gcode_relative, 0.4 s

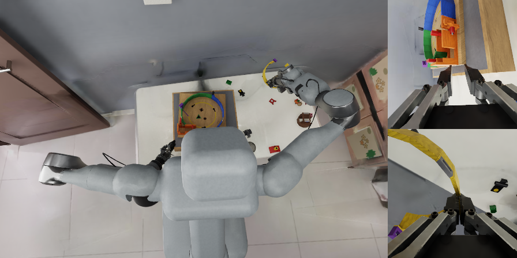R 621 -440 135, 45 10 -89, -56 81 -19, 5. L 257 151 141, 75 -48 -46, -52 1 -85, 20. Camera -43 50 1316, 31 -1 -95, -5 -100 0

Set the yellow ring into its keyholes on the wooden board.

T1 G91 G1 X-32.3 Y47.8 Z55.4 A-6.4 B-5.0 C13.5 S0.0
T2 G91 G1 X0.0 Y0.0 Z0.0 A0.0 B0.0 C0.0 S20.7
